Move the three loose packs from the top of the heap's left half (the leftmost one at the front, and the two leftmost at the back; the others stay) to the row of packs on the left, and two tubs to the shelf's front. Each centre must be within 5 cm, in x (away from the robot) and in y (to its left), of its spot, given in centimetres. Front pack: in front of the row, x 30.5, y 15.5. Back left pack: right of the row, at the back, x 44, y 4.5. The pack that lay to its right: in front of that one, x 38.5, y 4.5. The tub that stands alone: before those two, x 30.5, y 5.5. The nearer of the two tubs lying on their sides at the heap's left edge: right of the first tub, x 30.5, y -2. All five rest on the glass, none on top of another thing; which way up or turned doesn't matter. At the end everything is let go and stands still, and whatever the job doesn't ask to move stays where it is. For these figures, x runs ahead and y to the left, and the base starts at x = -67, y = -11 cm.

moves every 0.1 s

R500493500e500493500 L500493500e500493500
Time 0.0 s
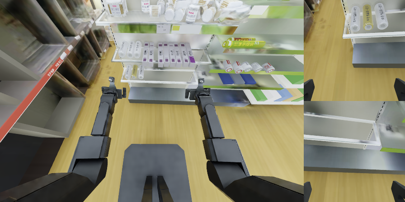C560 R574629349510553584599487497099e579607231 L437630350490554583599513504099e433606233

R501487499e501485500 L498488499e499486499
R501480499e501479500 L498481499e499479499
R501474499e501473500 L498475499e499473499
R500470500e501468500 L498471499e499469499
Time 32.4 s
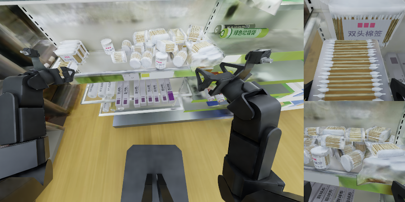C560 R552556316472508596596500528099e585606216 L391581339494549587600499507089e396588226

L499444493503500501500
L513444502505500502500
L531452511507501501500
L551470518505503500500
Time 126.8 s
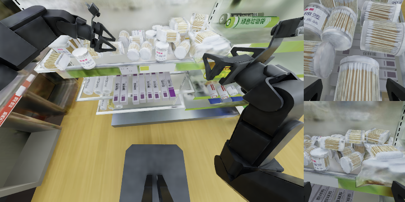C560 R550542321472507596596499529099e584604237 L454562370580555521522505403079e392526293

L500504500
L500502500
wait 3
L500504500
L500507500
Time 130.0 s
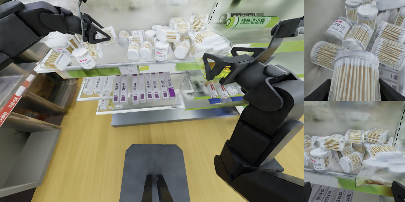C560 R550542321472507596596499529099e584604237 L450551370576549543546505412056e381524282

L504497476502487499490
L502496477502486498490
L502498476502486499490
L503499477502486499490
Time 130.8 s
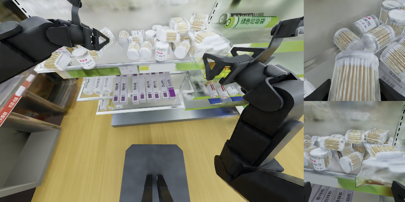C560 R550542321472507596596499529099e584604237 L447551362543544579586506449056e373527268

L504499479502486499490
L503499480502485499490
L507500480501486499490
L512503481500488499490
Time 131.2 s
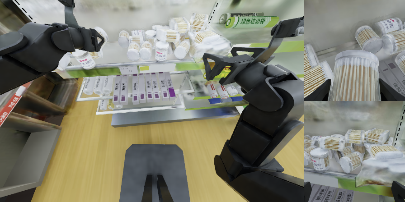C560 R550542321472507596596499529099e584604237 L442549358519541589597506477056e374529269

L516507481499489499490
L513513482498488499490
L511514483497488499490
L512521488494494499490
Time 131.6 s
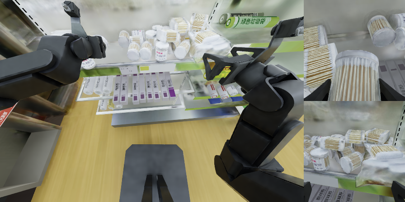C560 R550542321472507596596499529099e584604237 L443555352500545589600504498056e380533278

L512520494493500500490
L504518497494499500490
L501517498495499500490
L501511500496499500490
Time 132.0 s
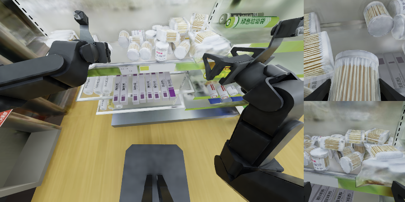C560 R550542321472507596596499529099e584604237 L445560351499551586600504499056e382534281

L499512500497499500490
L500512501498500501490
L499513501
L500515500497500500490
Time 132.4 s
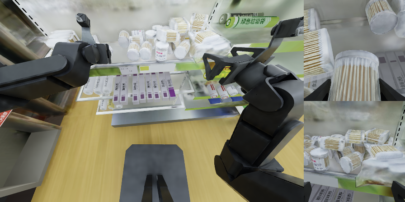C560 R550542321472507596596499529099e584604237 L445562352498552585600504500056e382534281

L500516499496500500490
L501513500
L500511500
L500510499
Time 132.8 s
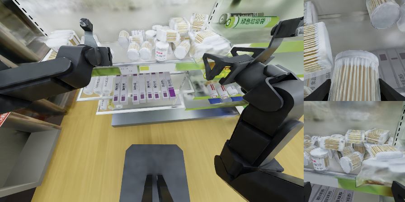C560 R550542321472507596596499529099e584604237 L445565352498554584600505500056e383536281

L500508499
L500505499
L500506499
L500506499
L500506499
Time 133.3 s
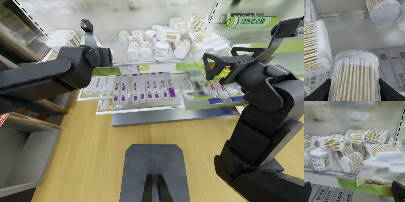C560 R550542321472507596596499529099e584604237 L445566352498554584600505500056e383536281

L500505499
L500505499
L499504499
L500504500
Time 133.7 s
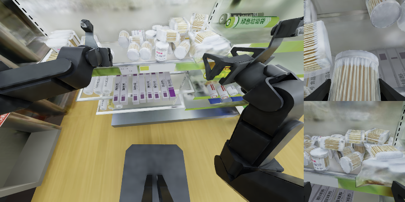C560 R550542321472507596596499529099e584604237 L445566352498554584600504499056e383536281

L499504500
L499503500
L499503500
L499503500
L499503500
L499503500
L499503500
L499503500
L499503500499500500517
L499503500499500500517
L499502499499500500515
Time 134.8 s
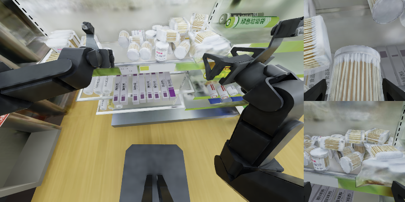C560 R550542321472507596596499529099e584604237 L444568352498556583600504500070e383537281

L501496500
L501494501
L501495500
L501497500
L502489491
L503480483
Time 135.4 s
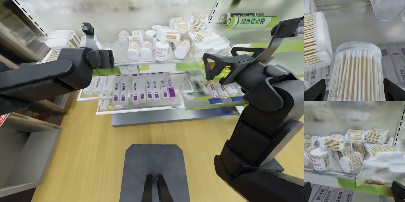C560 R550542321472507596596499529099e584604237 L445567350497558582600504500071e383535281

L505467474504502500500
L500463467505501500500
L492465461509501499500
L487465459514502498500
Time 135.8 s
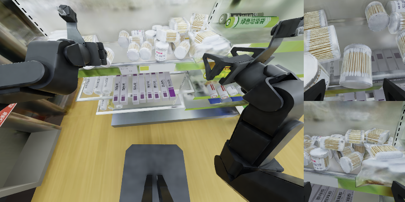C560 R550542321472507596596499529099e584604237 L443552339498548588600503501071e380529278

L483476462512500498500e479505466
L486485467510500498500e484511469
L493495478505501498500
L493494484503500499500
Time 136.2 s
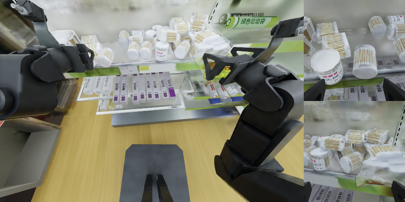C560 R550542321472507596596499529099e584604237 L438546329498537593600501502071e374530269

L496494492
L499498495e498508493
L499500497e498508494
L499503498
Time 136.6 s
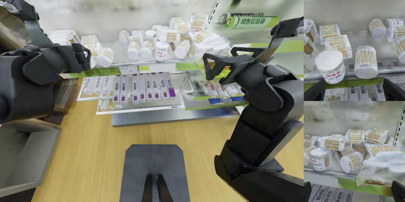C560 R550542321472507596596499529099e584604237 L438545327498536593600501502071e373531267

hold
hold
hold
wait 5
L489502502500500500460
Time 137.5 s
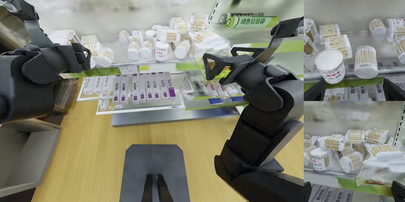C560 R550542321472507596596499528099e584604237 L438545327499536593600500500064e372531265

L480503505500501500460
L463504506500498500473
L456504510500497500493
L456503512500495502500
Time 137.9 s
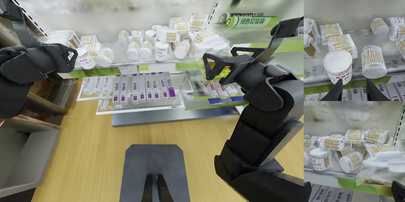C560 R550542321472507596596499529099e584604237 L429546329504537593600499497029e366528248

L455504512499495502500
L458505514
L448507513499495502500
L448508514498496502500
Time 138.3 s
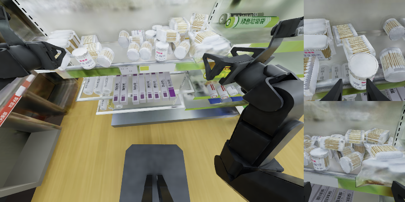C560 R550542321472507596596499529099e584604237 L417547332505537593600498495029e363517236

L449508514498496502500
L450509514498495501500
L454514518499496502500
L457520520498496501500
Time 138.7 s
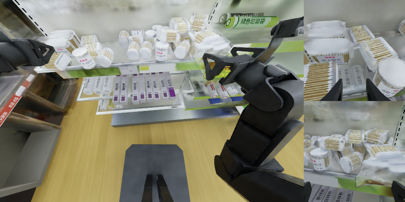C560 R550542321472507596596499529099e584604237 L403548338505537593600499495029e363510231

L464521517497496501500
L470525520497496501500
L478530525498498500500
L485528520498498498500
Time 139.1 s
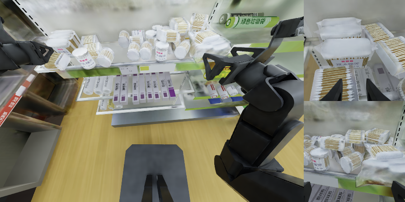C560 R550542321472507596596499529099e584604237 L395554345503539592600500497029e363514234

L487521520498497499500
L490515521
L493512520
L495509518
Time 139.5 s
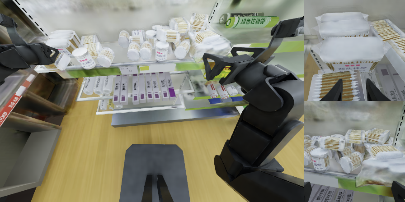C560 R550542321472507596596499529099e584604237 L393558351502540591600500498029e364521238

L494506517
L496507518
L498508515
L497508512
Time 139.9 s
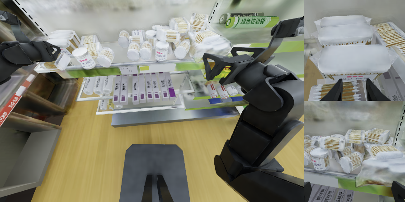C560 R550542321472507596596499529099e584604237 L392558356501540591600500498029e364525241

L497506512
L498507511
L499507512
L499507512
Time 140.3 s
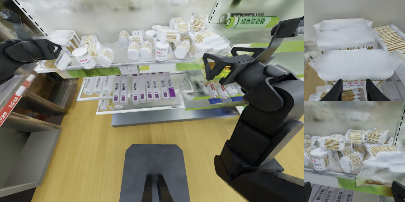C560 R550542321472507596596499529099e584604237 L391558359501540592600500498029e365527243

L498506509
L498506506
L498507504
L498507504
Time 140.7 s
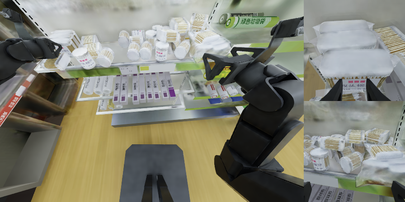C560 R550542321472507596596499529099e584604237 L391558360501540592600500499029e365528244

L499507504
L499506504
L500505503
L500503501
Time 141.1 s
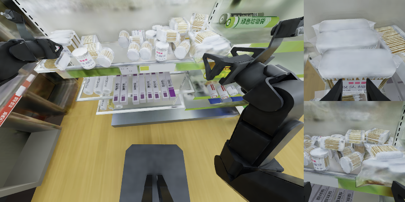C560 R550542321472507596596499529099e584604237 L391559361501540591600500499029e365528245

L500502500
L500502500
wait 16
L500498490500500500540
L500494479500501500540
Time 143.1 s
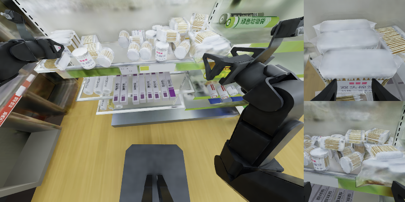C560 R550542321472507596596499528099e584604237 L391559360501540592600499499052e365527244

L504488465500502500527
L505485457499501502508
L519480454501503502500
L532478452502505501500
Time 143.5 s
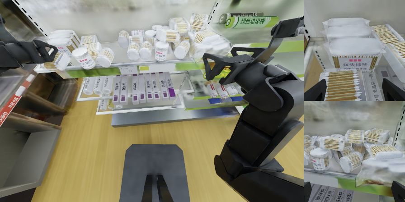C560 R550542321472507596596499529099e584604237 L393553346500538592600499500069e363514234

L537481450501506501500
L536483452501506501500
L530490459499505501500
L526495466498504501500
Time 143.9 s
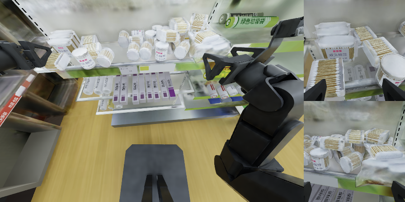C560 R550542321472507596596499529099e584604237 L402545331504535594600500496069e365500225

L518497476499503500500
L514498482499503500500
L507500489
L505501492
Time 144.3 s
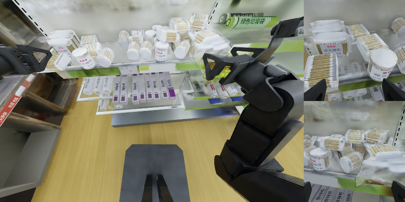C560 R550542321472507596596499529099e584604237 L406545326506535593600500494069e366496223

L504501494
L503501494
L503501495
L503501495
L502501496
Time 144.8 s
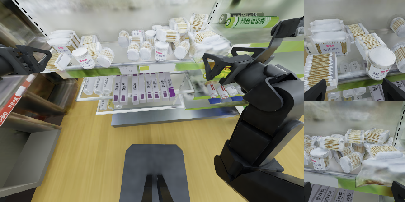C560 R550542321472507596596499529099e584604237 L406545326506535593600500493069e366495223

L502501497
hold
hold
hold
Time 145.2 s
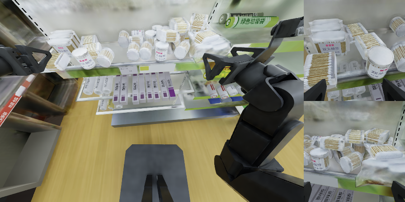C560 R550542321472507596596499529099e584604237 L407544325507536593600500493069e366495222

hold
hold
hold
hold
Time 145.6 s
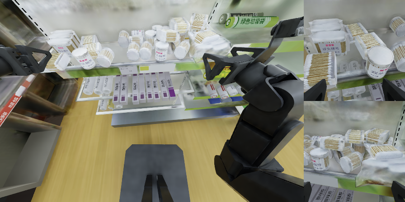C560 R550542321472507596596499529099e584604237 L407544325507536593600500493069e366495222

hold
hold
hold
hold
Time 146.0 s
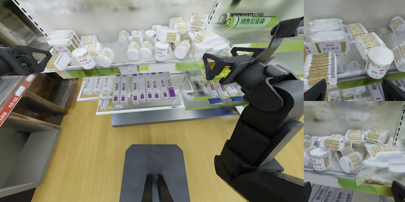C560 R550542321472507596596499529099e584604237 L407544325507536593600500493069e366495222

hold
hold
hold
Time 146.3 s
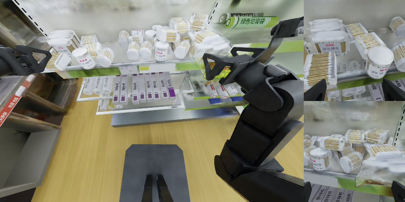C560 R550542321472507596596499529099e584604237 L407544325507536593600500493069e366495222

hold
hold
hold
hold
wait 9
done
